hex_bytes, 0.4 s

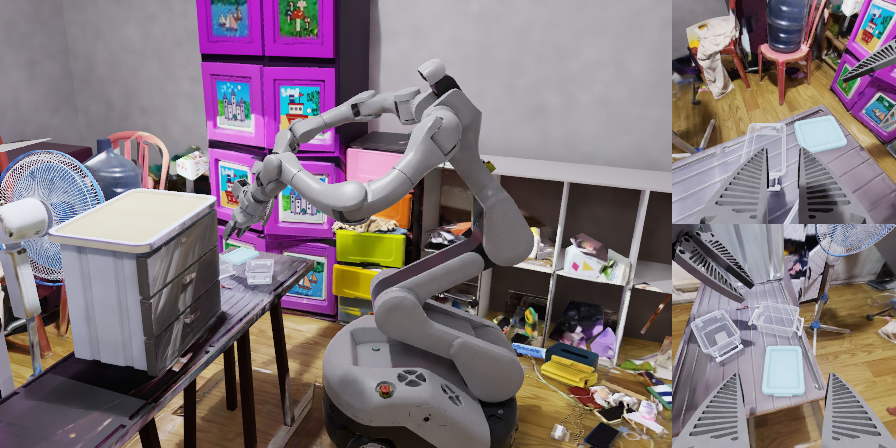R -309 740 2069, -38 75 -55, -82 0 57, 114. L -343 723 1871, -46 74 50, 73 0 68, 41. Base. Camera 862, 0 34 94, 100 0 0

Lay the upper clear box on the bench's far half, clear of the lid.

8008008008008008000A175F82F79D7EF8317F7A60800800800
